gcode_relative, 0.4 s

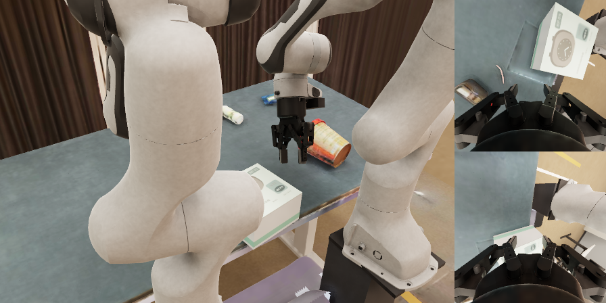R 239 -183 129, -49 27 -83, -87 -13 47, 60. L 304 87 116, -24 -16 -96, -90 -34 28, 60. Camera -422 427 764, 70 -43 -57, -53 -85 0

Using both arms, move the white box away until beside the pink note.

T2 G91 G1 X-38.8 Y-3.6 Z0.3 A-4.4 B3.8 C-3.8 S60.0
